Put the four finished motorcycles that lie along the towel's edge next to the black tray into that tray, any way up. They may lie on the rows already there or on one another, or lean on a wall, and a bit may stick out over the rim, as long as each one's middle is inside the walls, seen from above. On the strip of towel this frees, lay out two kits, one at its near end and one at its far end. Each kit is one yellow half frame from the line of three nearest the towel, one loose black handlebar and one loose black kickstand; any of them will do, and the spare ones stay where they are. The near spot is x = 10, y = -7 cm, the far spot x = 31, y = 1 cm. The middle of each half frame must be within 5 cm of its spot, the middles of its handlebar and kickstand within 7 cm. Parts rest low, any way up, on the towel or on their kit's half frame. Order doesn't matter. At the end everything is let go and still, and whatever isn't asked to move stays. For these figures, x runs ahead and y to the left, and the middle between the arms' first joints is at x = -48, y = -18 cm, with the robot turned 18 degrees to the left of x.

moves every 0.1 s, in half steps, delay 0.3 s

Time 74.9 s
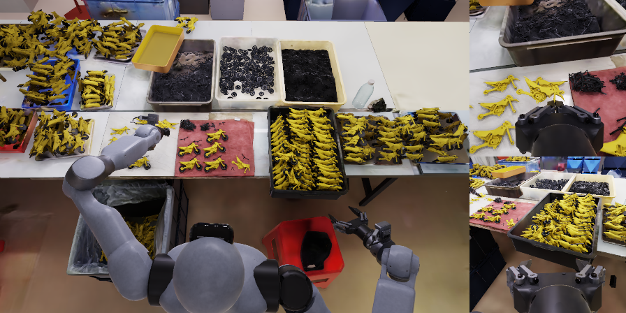C560 R607769346471561574593501536090e598735206 L425803466505573568599504488003e391704346

L811506457510508490498e639580550
L776504435505504485498e628576531
L709502434501500486498e601562516
L625500452501498490498e563540506
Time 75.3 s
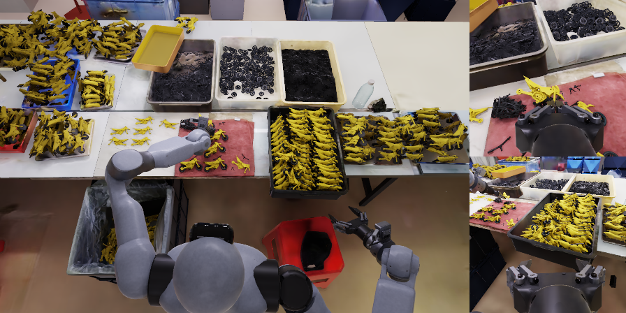C560 R607769346471561574593501536090e598735206 L477803467509566575598506482003e411713357

L547498482e523516501
L509500500
L500498504
L499496503
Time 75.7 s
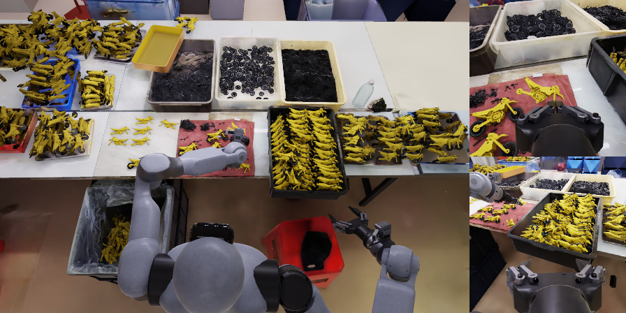C560 R607769346471561574593501536090e598735206 L514804456514564576598499482003e430724361

L501496502
L503496501
L503496501
L503498501
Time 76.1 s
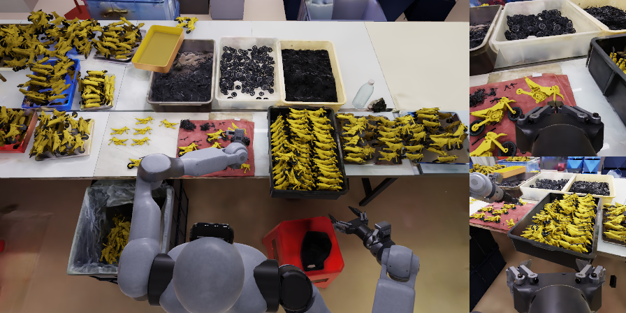C560 R607769346471561574593501536090e598735206 L514804456514564576598499482003e431725361

L504496502
L501496502
L501498502
L503498501
L503496501
L503496501
L506518522
L510540542
L503534533
L496536534
L505544545
L502536531
L495522519e513528495
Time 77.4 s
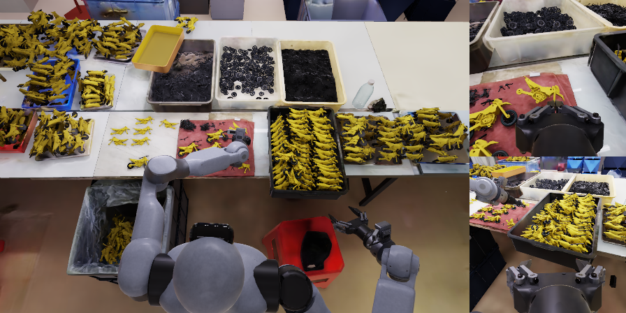C560 R607769346471561574593501536090e598735206 L516810463515563576598498482003e436729361

L497512520e510524494
L503512510499500498516
L502502503499500498516
L501498502499500498513
